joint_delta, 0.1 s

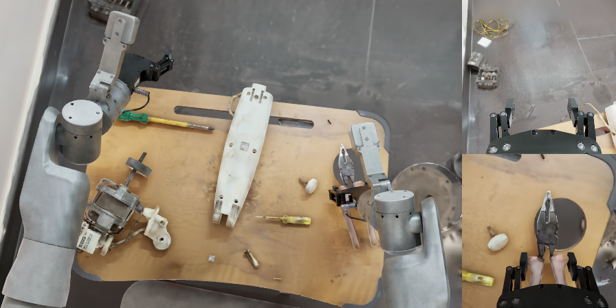R joints 5 16 -17 -85 4 62 14, 426 -191 44, 36 15 -92, 36 -93 -1, 53. L joints -8 9 3 -87 -4 39 -9, 572 227 173, 81 -12 -57, -14 -99 2, 69. Camera 150 -12 1222, 25 5 -97, 20 -98 0

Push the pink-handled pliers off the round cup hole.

R477579451423500492562459
